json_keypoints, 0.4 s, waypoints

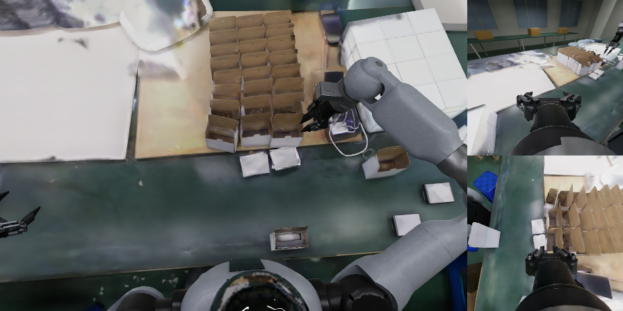R 485 -225 188, 1 34 -94, 100 -4 0, 27. L 306 584 257, 73 -40 -56, -48 -88 0, 102. Camera 96 24 1178, 30 -2 -95, -8 -100 0
{"right": {"points": [484.0, -265.5, 300.9, 462.1, -223.7, 188.1, 508.6, -225.5, 188.0]}, "left": {"points": [218.7, 631.9, 324.4, 276.5, 530.7, 257.1, 335.4, 637.4, 257.7]}}

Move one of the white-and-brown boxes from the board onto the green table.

{"right": {"points": [481.6, -231.6, 204.8, 460.5, -189.7, 92.0, 506.2, -191.5, 92.1]}}
